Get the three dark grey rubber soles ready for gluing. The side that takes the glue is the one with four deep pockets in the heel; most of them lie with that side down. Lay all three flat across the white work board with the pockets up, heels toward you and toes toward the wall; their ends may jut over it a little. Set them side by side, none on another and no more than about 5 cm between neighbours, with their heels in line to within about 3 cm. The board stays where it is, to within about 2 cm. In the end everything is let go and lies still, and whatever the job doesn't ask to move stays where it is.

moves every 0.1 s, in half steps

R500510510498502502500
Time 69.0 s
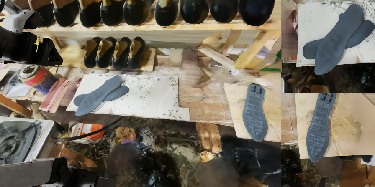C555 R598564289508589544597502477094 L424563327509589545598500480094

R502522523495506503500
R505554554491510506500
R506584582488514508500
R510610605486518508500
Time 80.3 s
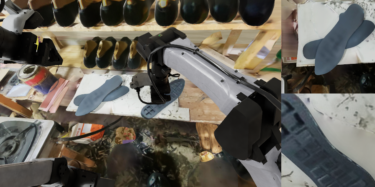C555 R502618330494599509501491600093 L424563327509589545598500480094

R515450486499624504500
R514458488499624504500
R512458490501624506500
R511454496505626507500
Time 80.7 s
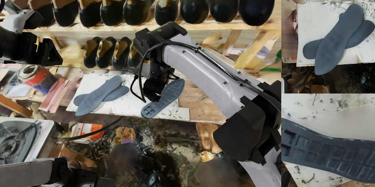C555 R502615330496599512549492587093 L424563327509589545598500480094

R511466494505626509500
R511474494505626509500
R511482494505624509500
R513478496506624509500
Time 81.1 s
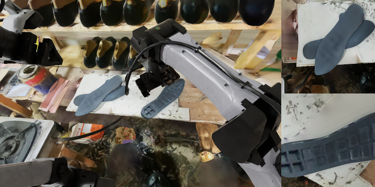C555 R502612330498599515589495545093 L424563327509589545598500480094

R513476498508624512500
R512476500510624514500
R512484500512624514500
R510486500514624515500
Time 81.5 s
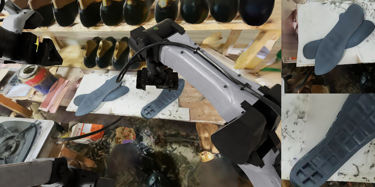C555 R502612329502599517598501481093 L424563327509589545598500480094

R510488500515622517500
R507478505521620520500
R508490510522594516500
R506498513524572514500
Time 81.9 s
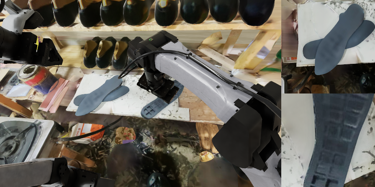C555 R503617328507599515579504438093 L424563327509589545598500480094

R506498513521544510500
R501492516519526509500
R497474520519514507500
R499460518519508507500
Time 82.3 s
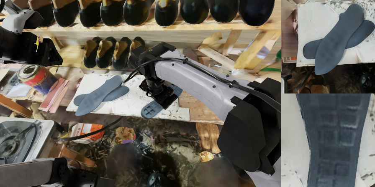C555 R503625328507598517567508426093 L424563327509589545598500480094

R502450514517506505500
R504448511514504502500
R505450509514504502500
R505452509512504502500
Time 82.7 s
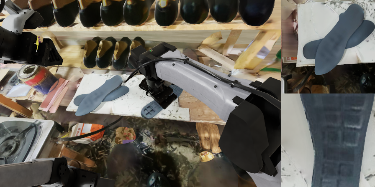C555 R503624329506598519566510426093 L424563327509589545598500480094

R505452507512502502500
R507452507512502500500
R507452507512502500500
R507452507512502500500
R507452507510502500500
R507452507510502500500
R505456505510502502500
R503460505508502501500
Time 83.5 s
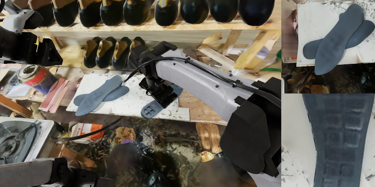C555 R503623329506598520566511426093 L424563327509589545598500480094

R504462503508502501500
R504464503508502501500
R504464503508502501500
R504466503508502501500
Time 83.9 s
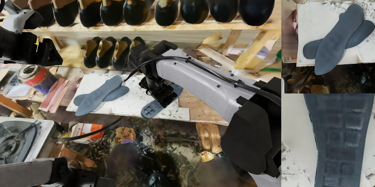C555 R503622329506598521566512426093 L424563327509589545598500480094

R504468503506502501500
R506470503506502499500
R506470503506502499500
R506470503506502499500
R504470503506502501500
R504470503506502501500
R504472503
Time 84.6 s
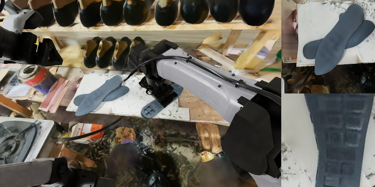C555 R503622329506598521566512425093 L424563327509589545598500480094

R504474501
R504474501
R504476501
R504478501
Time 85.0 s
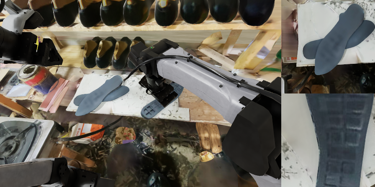C555 R503621329506597522565513425093 L424563327509589545598500480094

R504480501
R504480501
R504480501
R504480501
R504480501
R504482501
R502486500
